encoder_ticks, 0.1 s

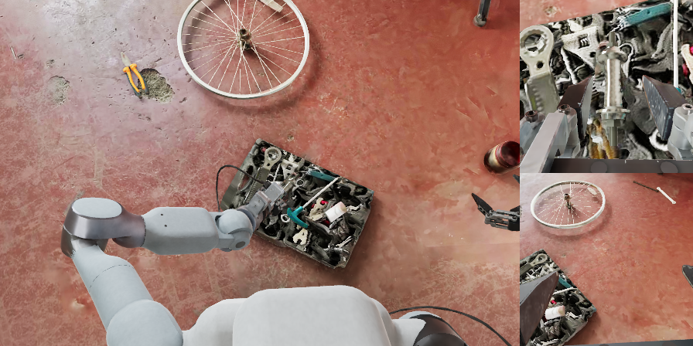R joints -133 52 110 122 52 -34 -51, 299 -464 539, 77 28 -58, 35 -94 1, 101. L joints 9 -57 87 -97 -74 3 -32, 389 -33 128, 47 -48 -74, -71 -71 0, 42. Camera 120 47 1452, 24 -1 -97, -5 -100 0
535,2637,3302,3431,2643,1661,1469,101,2146,1402,3032,949,1200,2086,1681,42

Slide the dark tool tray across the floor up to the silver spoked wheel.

535,2637,3302,3431,2643,1661,1469,101,2145,1404,3032,948,1199,2088,1679,42
